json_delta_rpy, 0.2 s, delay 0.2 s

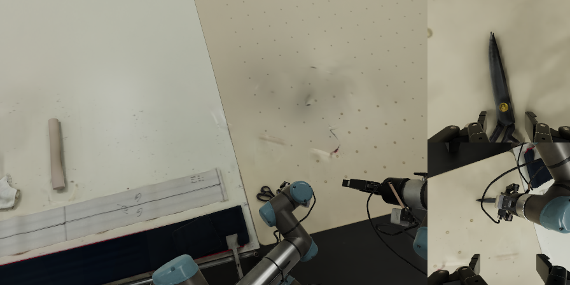R 447 -493 372, 30 30 -91, 29 88 38, 75. L 458 -338 20, 0 0 -100, -86 51 1, 52. Camera 424 -1 1175, 29 -8 -95, -18 -98 3

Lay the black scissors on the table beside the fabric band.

{"right": {"grip": 0.84}, "left": {"position": {"x": 0.1, "y": -0.2, "z": 48.5}, "grip": 0.60}}
